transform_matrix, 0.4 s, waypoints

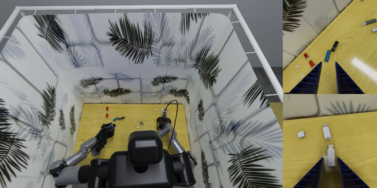R 479 -249 12, 72 -13 -68, -18 -98 0, 34. L 400 211 118, 75 -41 -52, -65 -64 -42, 33. Camera -82 0 1422, 51 -4 -86, -7 -100 0
right matrix: 0.670 -0.178 0.721 0.479 -0.121 -0.984 -0.131 -0.249 0.733 0.001 -0.681 0.012; gripper: 0.034
left matrix: 0.163 -0.646 0.746 0.400 -0.648 -0.640 -0.412 0.211 0.744 -0.416 -0.523 0.118; gripper: 0.033

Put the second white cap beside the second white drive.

right matrix: 0.669 -0.177 0.722 0.471 -0.116 -0.984 -0.134 -0.218 0.734 0.005 -0.679 0.052
left matrix: 0.164 -0.644 0.747 0.400 -0.648 -0.641 -0.411 0.211 0.744 -0.417 -0.522 0.118; gripper: 0.035
